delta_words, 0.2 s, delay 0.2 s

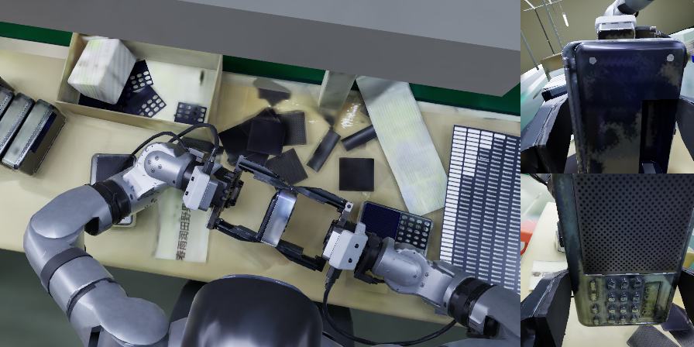R 35 819 91, -91 1 41, 39 -25 88, 71. L 18 795 92, 88 -19 -42, -36 28 -89, 70. Camera 935, 0 98 18, 100 0 0

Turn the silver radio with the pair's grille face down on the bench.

R right 1 near 1 open 8 L left 1 down 1 tipaway 0 close 12
